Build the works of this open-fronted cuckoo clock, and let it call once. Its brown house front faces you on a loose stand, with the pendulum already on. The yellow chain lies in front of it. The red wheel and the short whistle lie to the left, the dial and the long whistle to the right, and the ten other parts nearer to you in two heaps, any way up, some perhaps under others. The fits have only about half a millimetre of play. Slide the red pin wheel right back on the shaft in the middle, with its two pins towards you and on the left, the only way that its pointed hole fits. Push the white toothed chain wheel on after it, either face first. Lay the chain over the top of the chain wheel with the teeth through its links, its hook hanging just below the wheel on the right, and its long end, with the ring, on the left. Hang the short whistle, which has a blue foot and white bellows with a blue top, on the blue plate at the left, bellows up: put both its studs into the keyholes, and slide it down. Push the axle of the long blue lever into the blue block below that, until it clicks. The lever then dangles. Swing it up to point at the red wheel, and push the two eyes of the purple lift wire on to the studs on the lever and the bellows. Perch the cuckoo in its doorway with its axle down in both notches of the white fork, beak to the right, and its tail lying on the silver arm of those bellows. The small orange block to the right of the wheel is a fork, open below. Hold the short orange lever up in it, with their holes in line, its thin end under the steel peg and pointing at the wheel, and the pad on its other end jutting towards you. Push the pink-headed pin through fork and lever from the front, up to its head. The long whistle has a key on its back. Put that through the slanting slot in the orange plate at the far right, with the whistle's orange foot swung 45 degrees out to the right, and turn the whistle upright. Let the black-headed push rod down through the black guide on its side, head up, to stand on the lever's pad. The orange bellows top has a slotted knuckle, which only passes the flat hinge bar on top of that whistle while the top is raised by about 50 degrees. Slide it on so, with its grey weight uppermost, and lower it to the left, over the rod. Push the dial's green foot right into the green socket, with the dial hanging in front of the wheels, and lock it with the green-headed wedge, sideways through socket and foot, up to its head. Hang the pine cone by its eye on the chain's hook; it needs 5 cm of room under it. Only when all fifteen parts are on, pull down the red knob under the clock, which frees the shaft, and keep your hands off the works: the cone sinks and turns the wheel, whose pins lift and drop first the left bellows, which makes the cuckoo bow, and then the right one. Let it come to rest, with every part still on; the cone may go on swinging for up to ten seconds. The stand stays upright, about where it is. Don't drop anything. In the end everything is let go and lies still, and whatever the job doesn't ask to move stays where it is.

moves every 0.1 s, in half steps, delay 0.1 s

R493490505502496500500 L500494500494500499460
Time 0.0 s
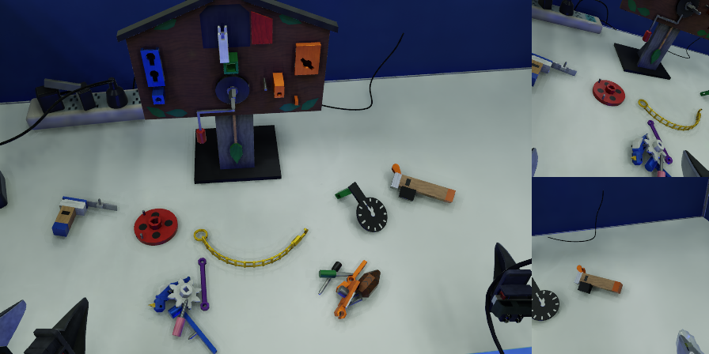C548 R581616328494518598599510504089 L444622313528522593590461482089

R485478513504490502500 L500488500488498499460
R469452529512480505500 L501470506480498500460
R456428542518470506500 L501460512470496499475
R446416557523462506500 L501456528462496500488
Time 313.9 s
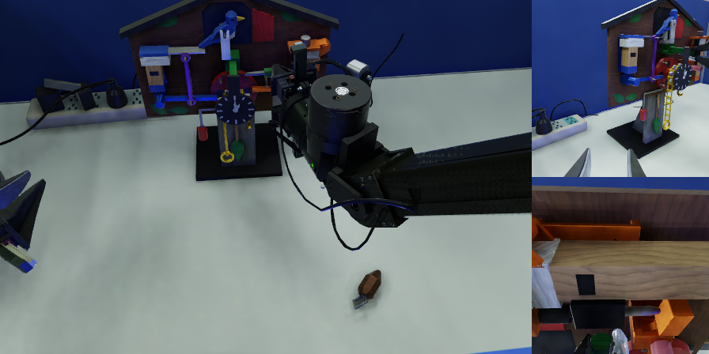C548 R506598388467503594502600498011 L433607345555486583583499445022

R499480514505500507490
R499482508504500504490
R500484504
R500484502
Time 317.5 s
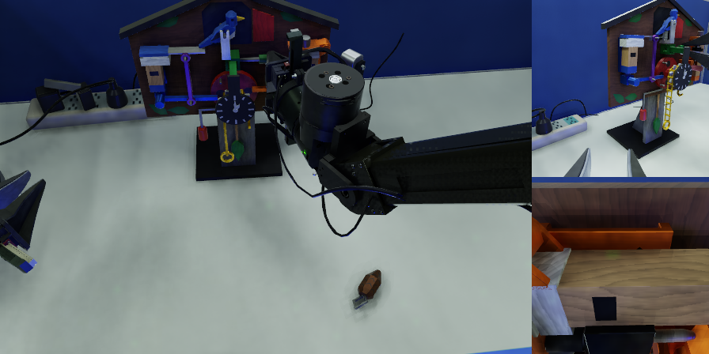C548 R505595391467500594499600499011 L433607345555486583583499445022

R498500502
hold
R498502500
hold
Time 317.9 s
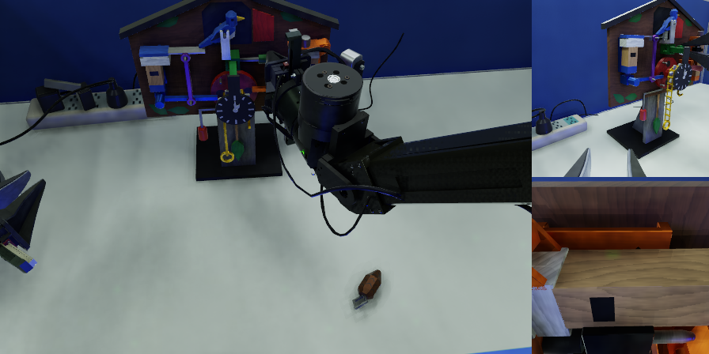C548 R504596391467500595499600499011 L433607345555486583583499445022

R498500500
R498500498
R496498498
R496498498
R496498500
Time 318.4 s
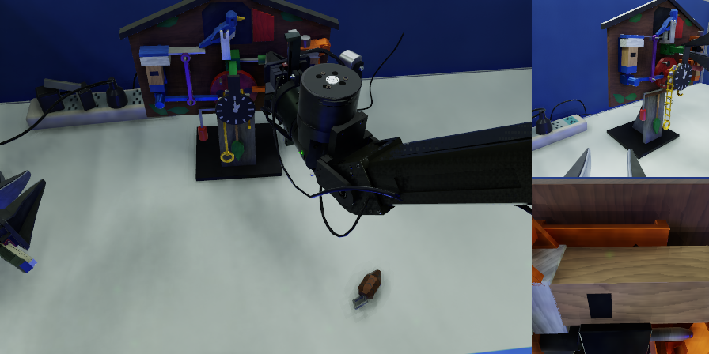C548 R504596391468501595499600499011 L433607345555486583583499445022

R496496500
R496498500
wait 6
R498500500
R496500500
R494500499
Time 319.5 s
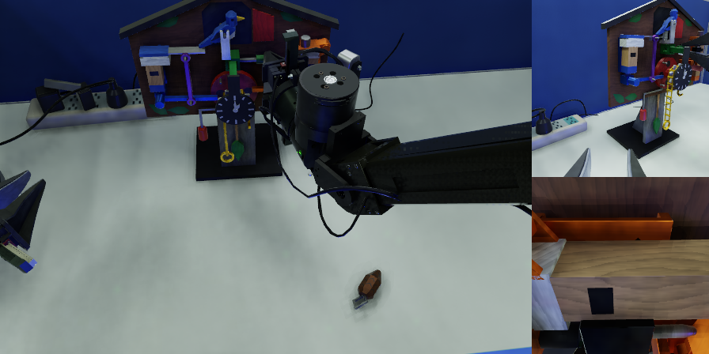C548 R503596391468500595499600499011 L433607345555486583583499445022

R494498499
R494500499
R494500499
R496498500
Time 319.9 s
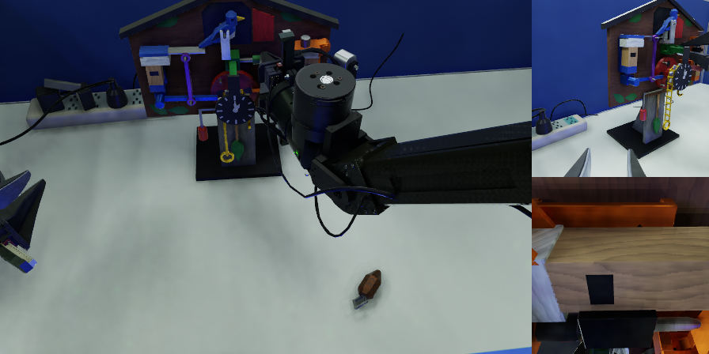C548 R502596391467500594499600499011 L433607345555486583583499445022

R496500502
R496500502
R494498501
R496500502
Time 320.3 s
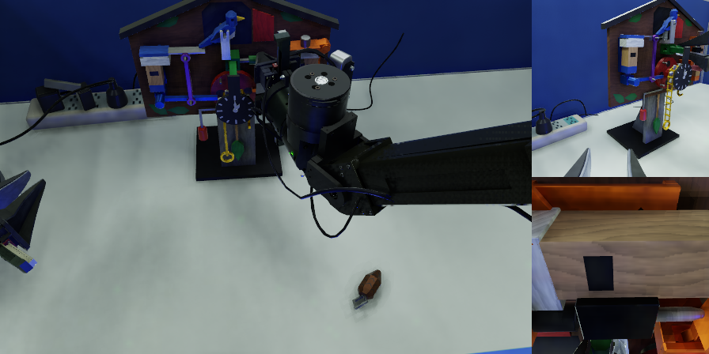C548 R500596391467500594499600499011 L433607345555486583583499445022

R498500502
R498500502
R498500502
R498500502
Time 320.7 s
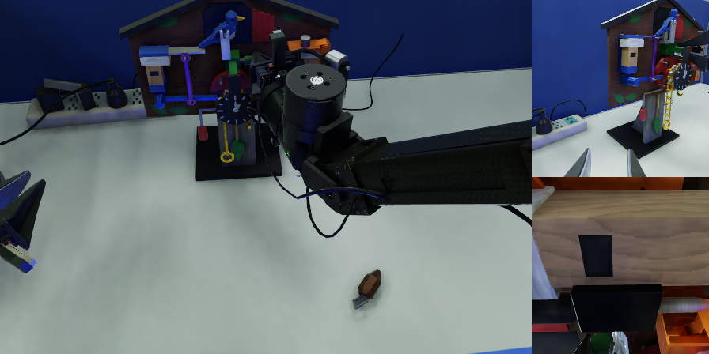C548 R499596391466500594499600499011 L433607345555486583583499445022

R498500502
R496500502
R496500502
R498500502
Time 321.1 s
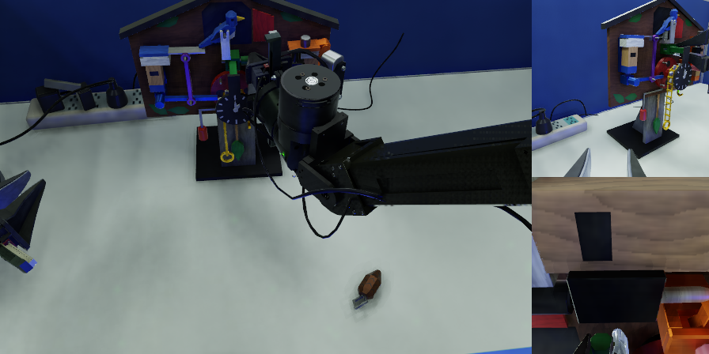C548 R498596390466500594499600499011 L433607345555486583583499445022

R498500500
R496500500
hold
R496498502
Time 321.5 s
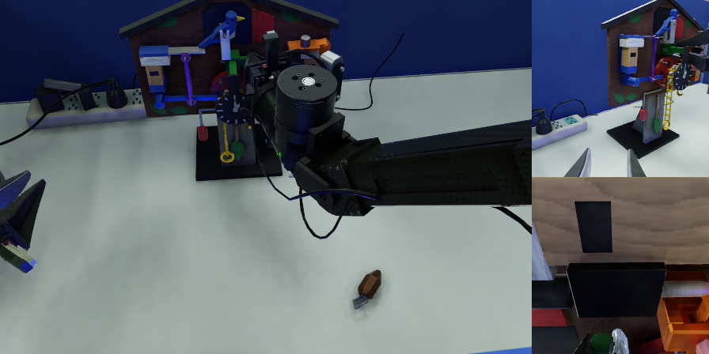C548 R498596390468500595499600499011 L433607345555486583583499445022

R496500502
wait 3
R500498502
R502498502
R504500500
R504500500
R508500499
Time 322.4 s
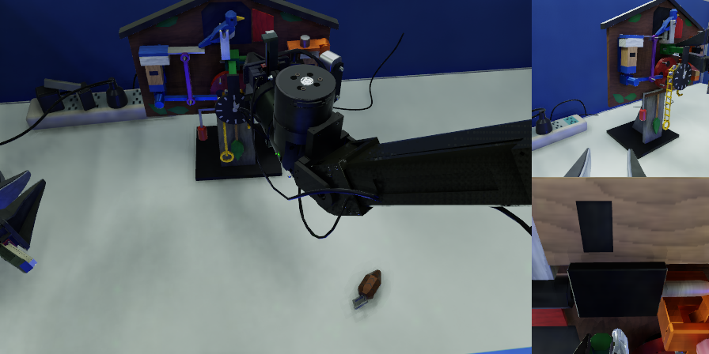C548 R498596390468500595499600499011 L433607345555486583583499445022

R512500499
R516500500
R518500502
R518500502
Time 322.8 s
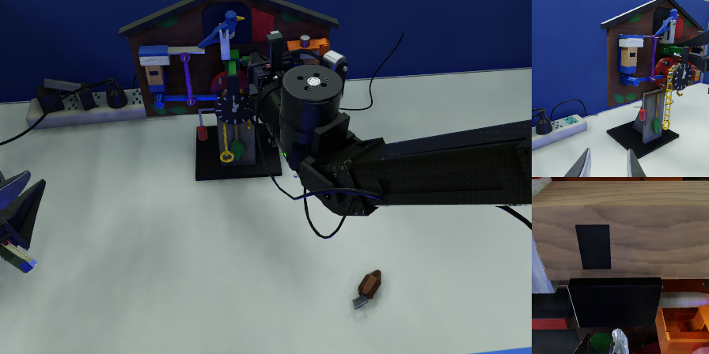C548 R499596391466500594499600500011 L433607345555486583583499445022

R518500500
R520500500
R520500500
R518500502
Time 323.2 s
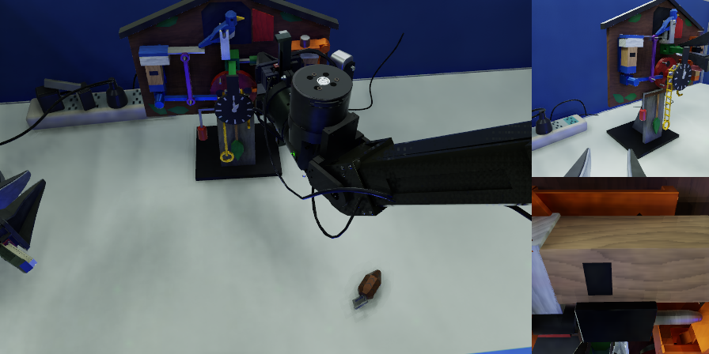C548 R502596391466500594499600500011 L433607345555486583583499445022

R518500502
R520500500
R520500500
R518498500
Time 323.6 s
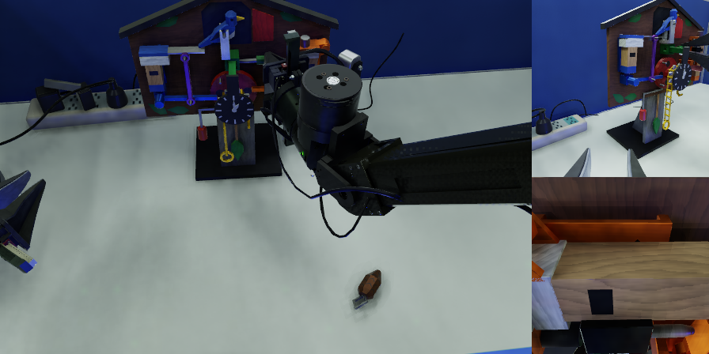C548 R505596391467500594500600499011 L433607345555486583583499445022

R514498499
R508496499
R504496498
R502496498
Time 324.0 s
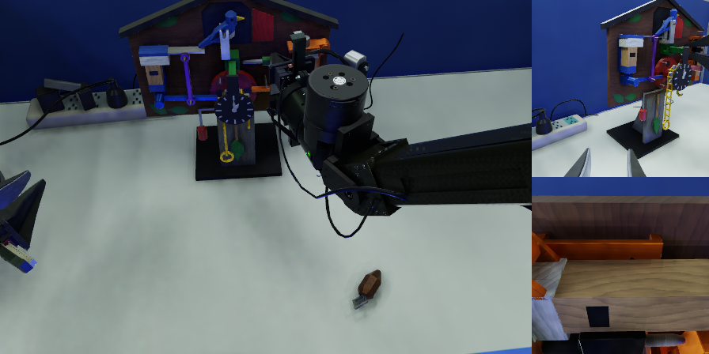C548 R506596391467501594500600499011 L433607345555486583583499445022

R500496498
R500496498
hold
R500496498
R500496498
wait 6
R500500500
R498500502
R496500502
R494500501
R494500501
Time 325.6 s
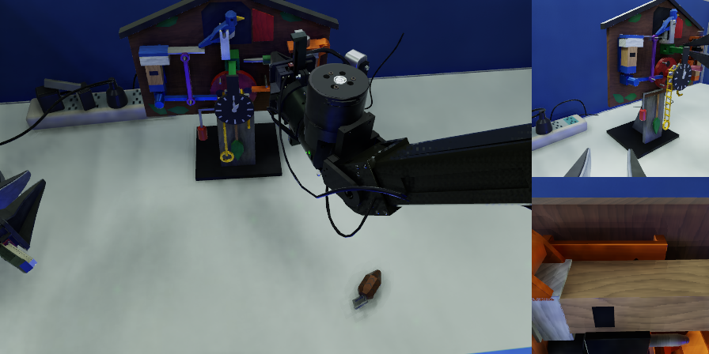C548 R506595391467500594499600500011 L433607345555486583583499445022

R494502501
R494504501
R496506502
R496506502
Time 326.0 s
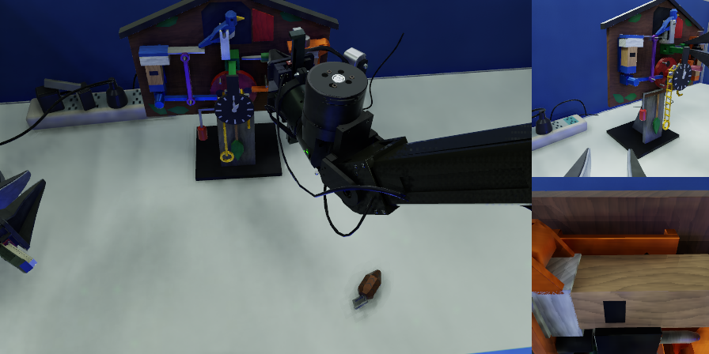C548 R505595391467499594499600500011 L433607345555486583583499445022

R496508504
R496508504
R496508502
R498506502
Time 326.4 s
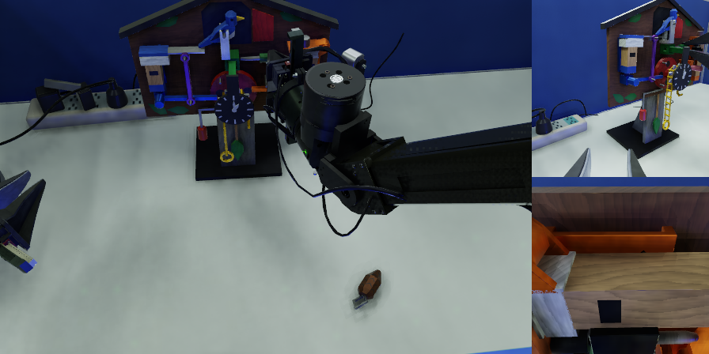C548 R505595391467500594499600500011 L433607345555486583583499445022

R498504500
hold
R498500498
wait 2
R500498500
R500498502
R500496502
R500498502
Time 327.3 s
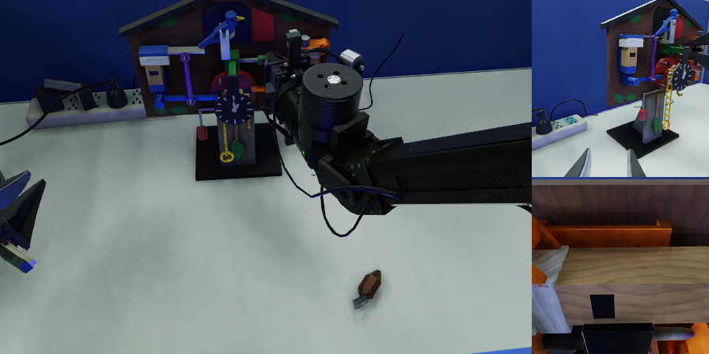C548 R504595391467500594499600499011 L433607345555486583583499445022

R498502502
hold
R500504502
R500502498
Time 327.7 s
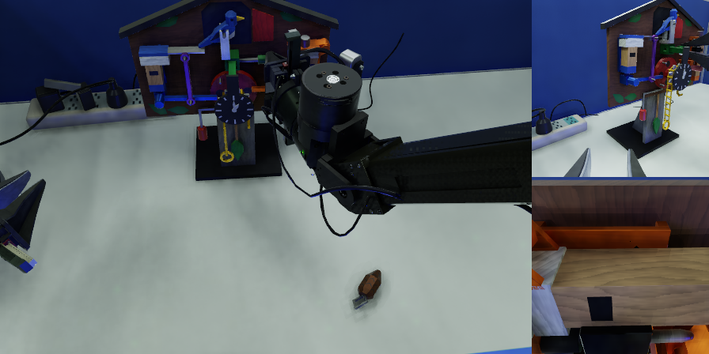C548 R504596391467501595499600499011 L433607345555486583583499445022

R498500498
R498498496
R498496496
R498496498
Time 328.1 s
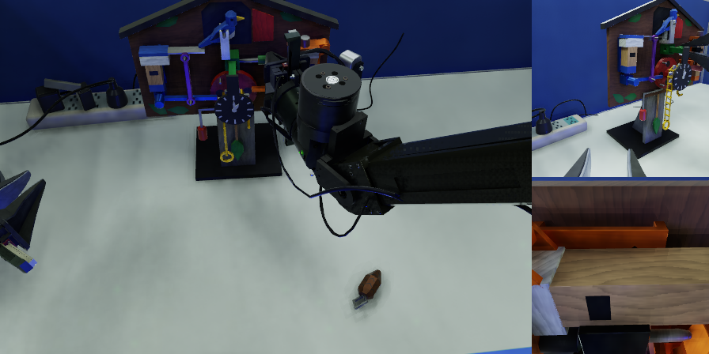C548 R504596391468501595499600499011 L433607345555486583583499445022

R498496500
hold
R498498500
R496498500
R496498500
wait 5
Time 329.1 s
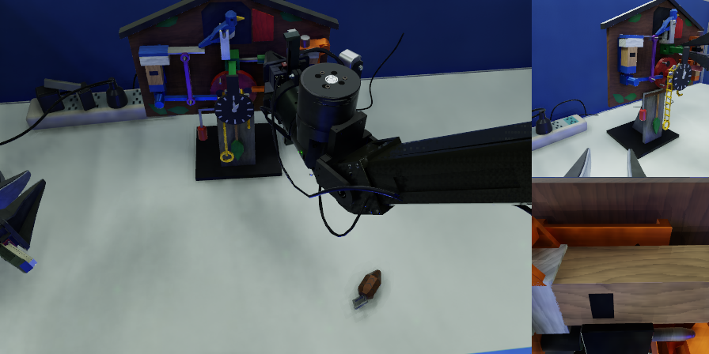C548 R504596391467500595499600499011 L433607345555486583583499445022

R498498500
R496498500
hold
R498498500
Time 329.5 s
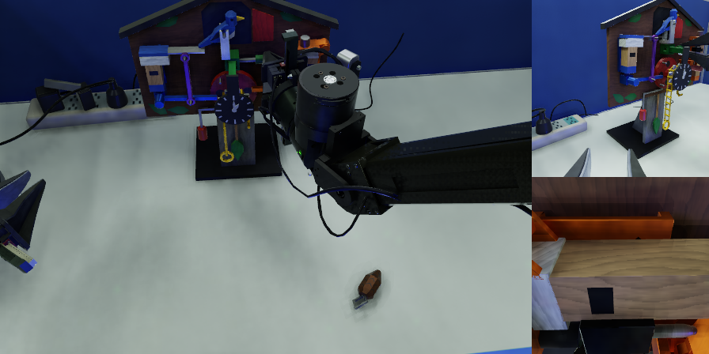C548 R503596391467500594499600499011 L433607345555486583583499445022

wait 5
R500500502
R498500502
R496498500
R496498500
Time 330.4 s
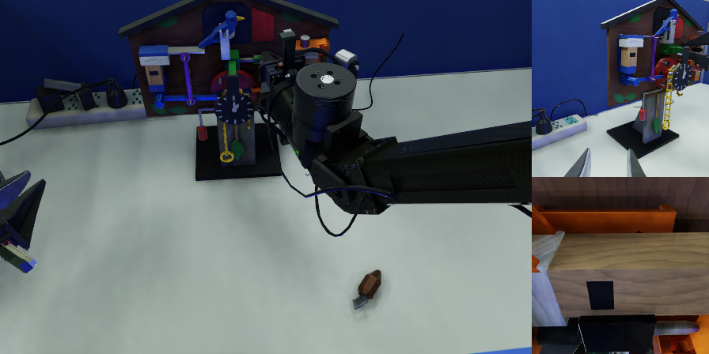C548 R503596391468501595499600499011 L433607345555486583583499445022

R494500499
R494500499
R492498499
R494498501
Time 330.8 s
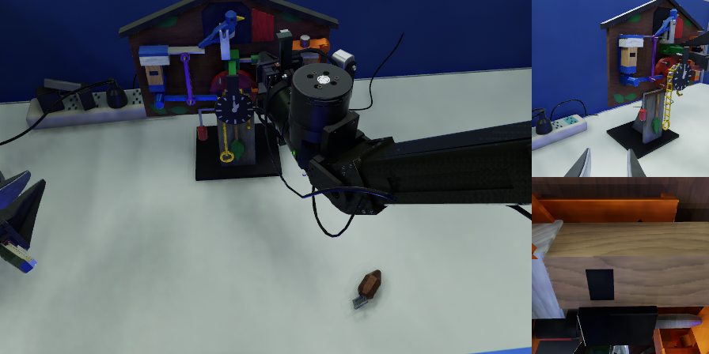C548 R502596391468501595499600499011 L433607345555486583583499445022

R492500501
R492498501
R492498501
R494500499
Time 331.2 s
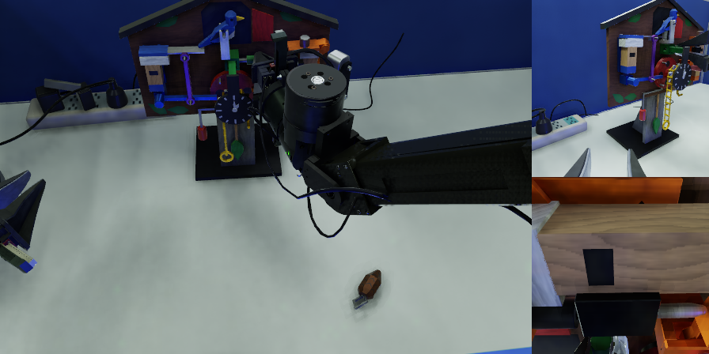C548 R500596391467501595499600499011 L433607345555486583583499445022

R494500499
R496498502
R496500502
R496500502
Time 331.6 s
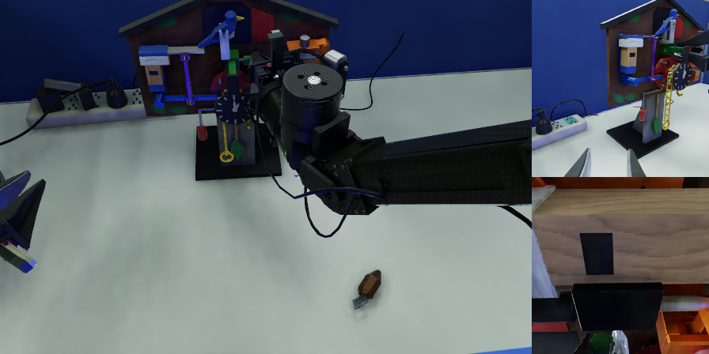C548 R499596391467501594499600499011 L433607345555486583583499445022

R494500501
R494500501
R496498502
R496500500
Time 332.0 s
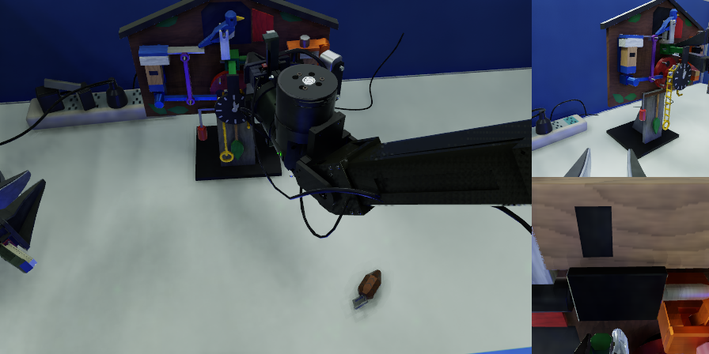C548 R498596390467500594499600499011 L433607345555486583583499445022

R496500500
hold
R496498502
R496498502
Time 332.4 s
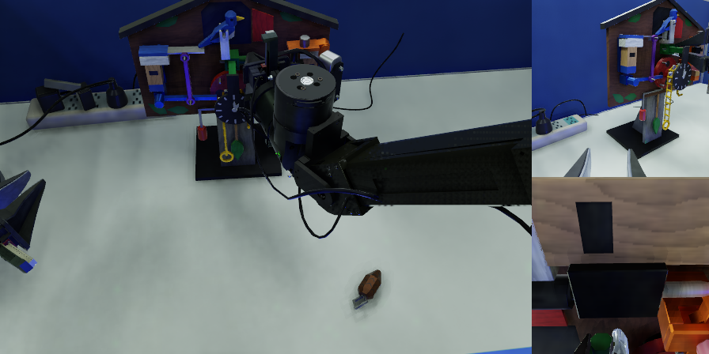C548 R498596390468501595500600499011 L433607345555486583583499445022

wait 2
R496500500
hold
R496498502
R496500502
R496500500
R496498500
R496500500
R498500500502498500514
R500500500500500500507
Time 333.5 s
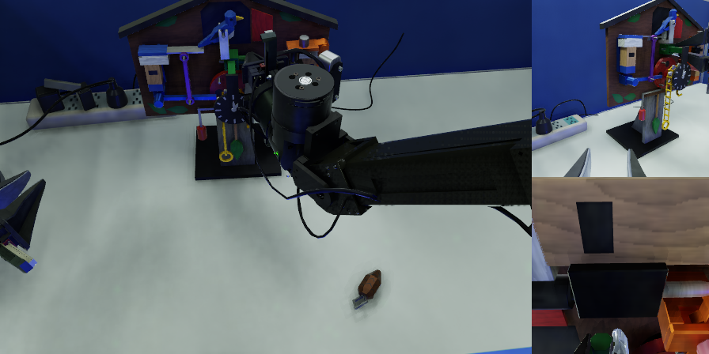C548 R498596391468500595500600499013 L433607345555486583583499445022

hold
hold
R502504502
R502504500
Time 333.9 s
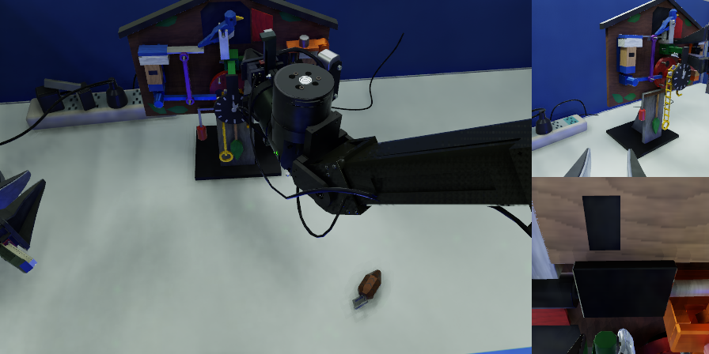C548 R497595391468500595499600500018 L433607345555486583583499445022

R502504500
R504504500
R502504500
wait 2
R502502496
R503502492
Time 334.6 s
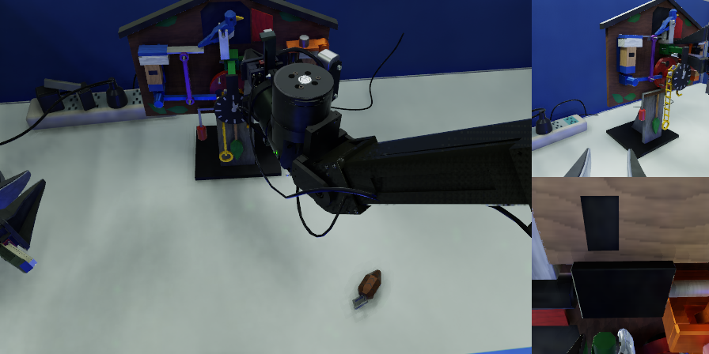C548 R497596391468501595500600499018 L433607345555486583583499445022

R508498479
R511494467
R513496449501498490500
R514496439500498480500
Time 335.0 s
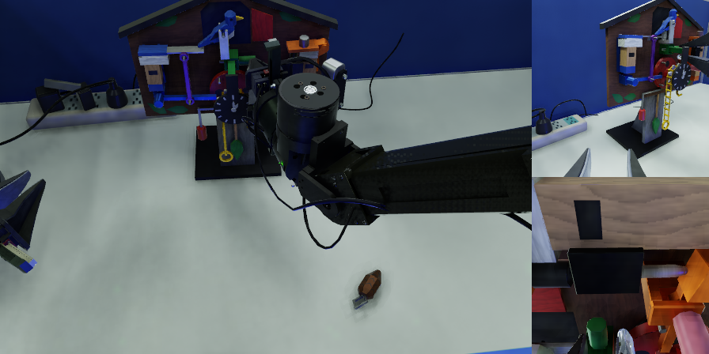C548 R500598385468503595503600498018 L433607345555486583583499445022

R513494431502498462500
R511500427501496448500
R514512425500492436500
R518518425499490430500
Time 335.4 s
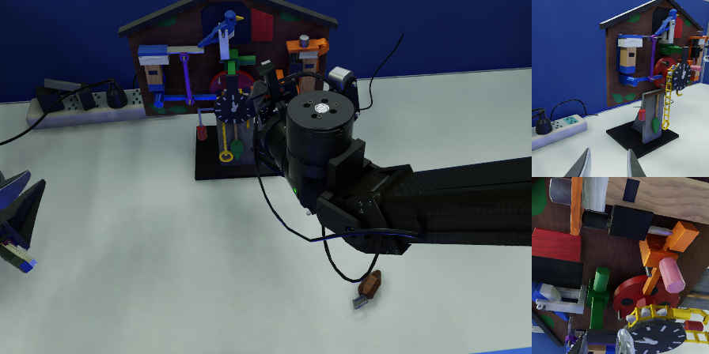C548 R502596370466512593531595499018 L433607345555486583583499445022

R520524438501488426500
R521530448501486426500
R518538466501482426500
R516540478503480426500
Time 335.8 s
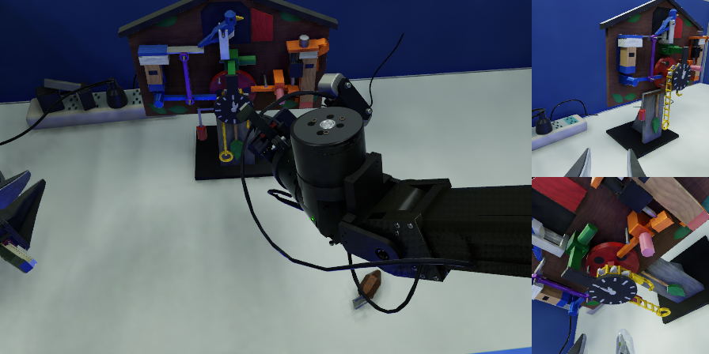C548 R505600360466527590569572505018 L433607345555486583583499445022

R516542484503476428500
R516542485501472430500
R516542485499470432500
R516540485499468434500
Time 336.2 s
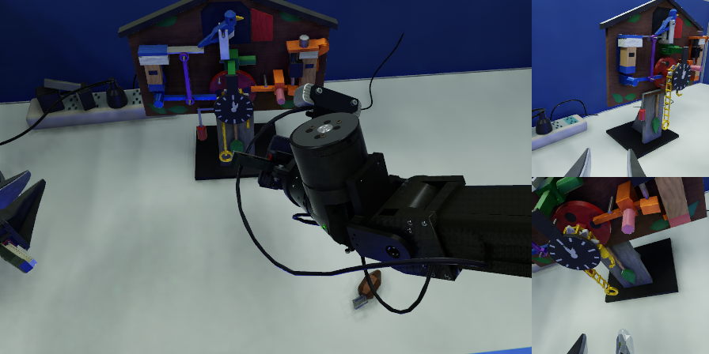C548 R508607357467543584592535518018 L433607345555486583583499445022

R518534484500464436500
R520534482500464436500
R522534478498462438500
R523534476496458437500
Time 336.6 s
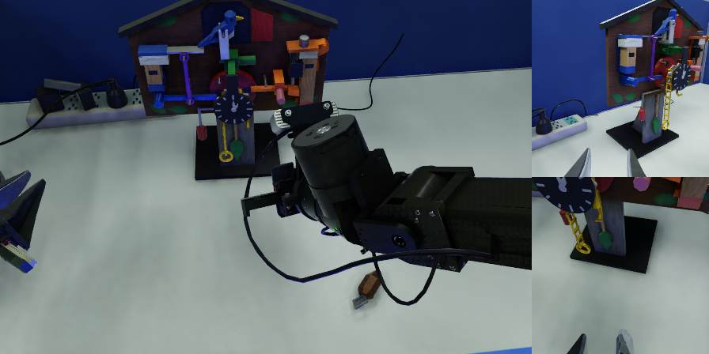C548 R511614354469557576592498540018 L433607345555486583583499445022

R525530474496456439500
R527530473496454441500
R529530471494452445500
R529528469492452445500
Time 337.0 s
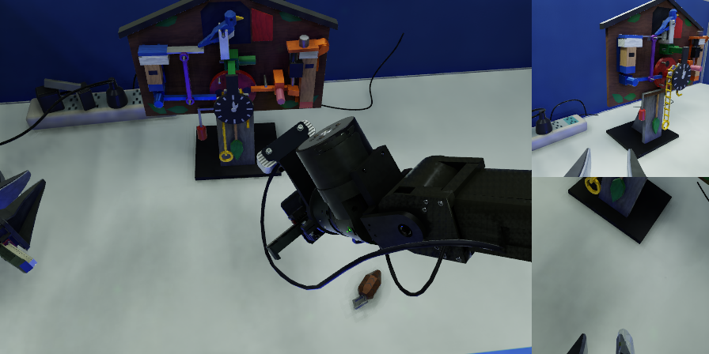C548 R515620349473571565570469564018 L433607345555486583583499445022

R530526465491450447500
R532526461489446449500
R536524459487444452500
R536520457487444454500
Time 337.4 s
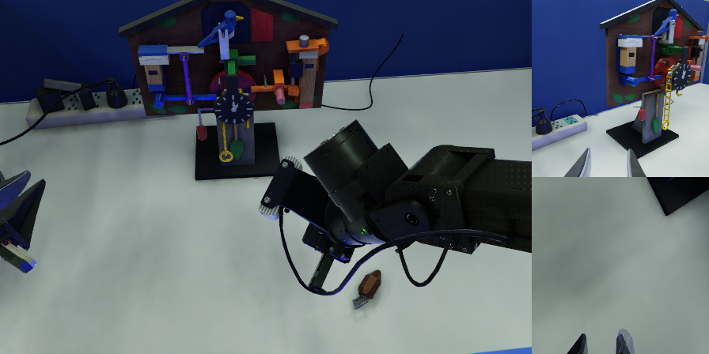C548 R521625342479583551533457584018 L433607345555486583583499445022

R535518455484442458500
R537518453482440458500
R539514450480438462500
R539512448480438464500
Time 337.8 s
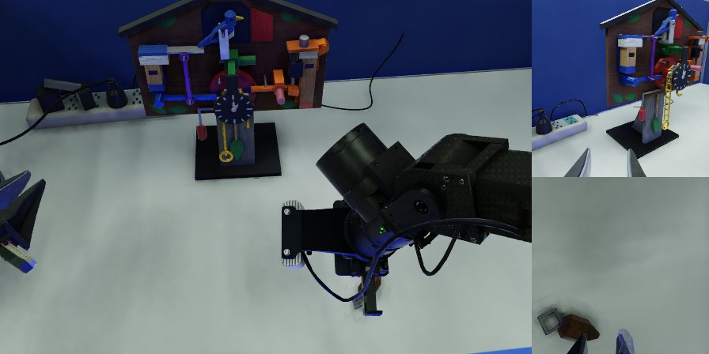C548 R528628334486592536490463592018 L433607345555486583583499445022

R536512461477436468500
R533516473475436469500
R528524497475434473500
R525530511472432475500
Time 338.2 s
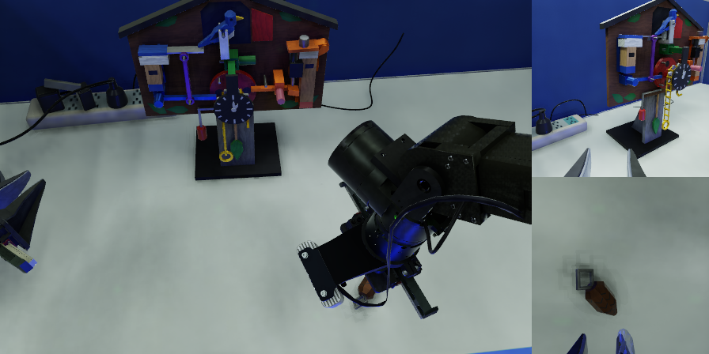C548 R534631331494598518449481584018 L433607345555486583583499445022

R524532523474436483500
R522532522473440487500
R517524514479454492500
R512516505484468496500
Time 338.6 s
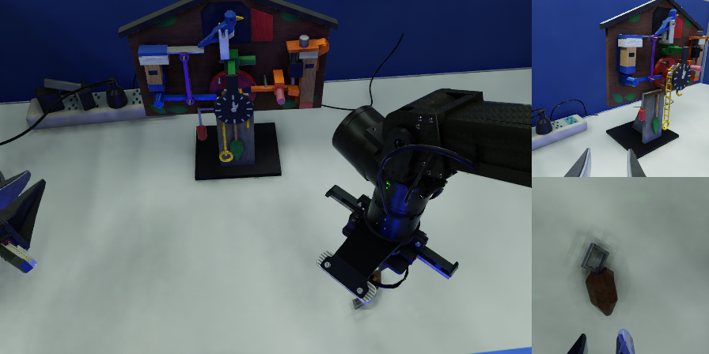C548 R538636337500600503422497563018 L433607345555486583583499445022

R504508496490482499500
R503504494492492501500
R501502490494498501500
R501502490
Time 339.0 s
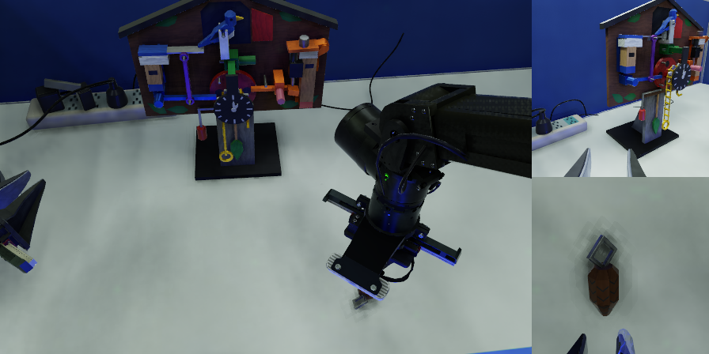C548 R538637338499600501418499557018 L433607345555486583583499445022

R501502490
R501502490
R501502492
R501502494
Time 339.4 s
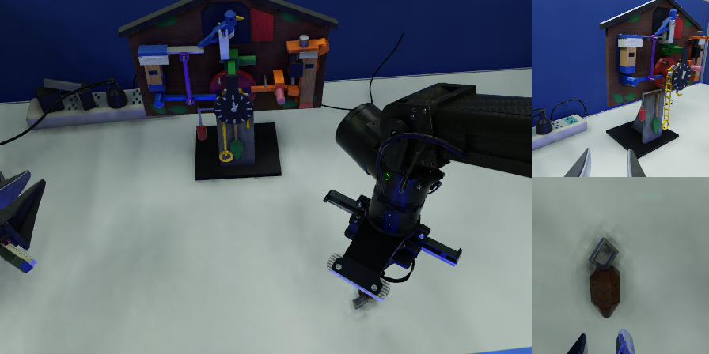C548 R538637337499600499418499557018 L433607345555486583583499445022

hold
hold
hold
hold
R498510500500500500518
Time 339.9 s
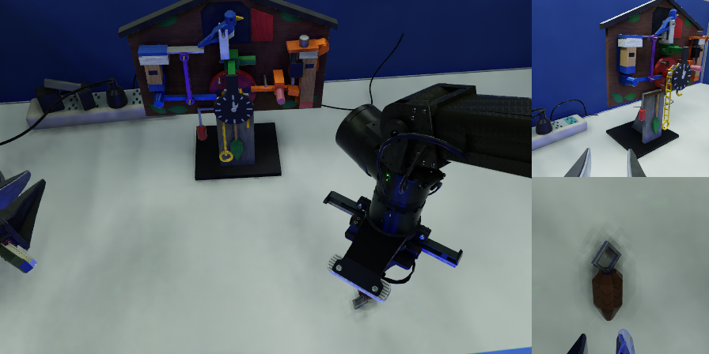C548 R538637337499600499418500557018 L433607345555486583583499445022

R498518498500500500518
R494532499502500500510
R492536499
R494534501
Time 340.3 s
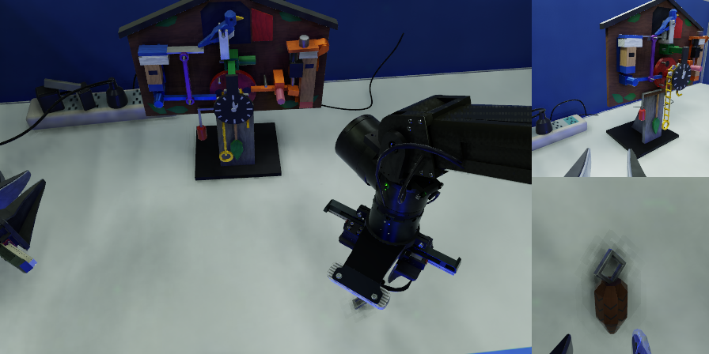C548 R539643335500600498418501557035 L433607345555486583583499445022

R496526504
R495522506
R496518504
R498516504
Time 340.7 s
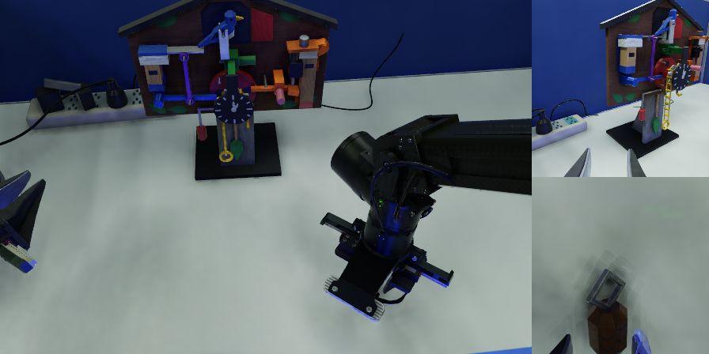C548 R538647335499600498418500557035 L433607345555486583583499445022

R498510504
R498512504
R498514504
R498510504
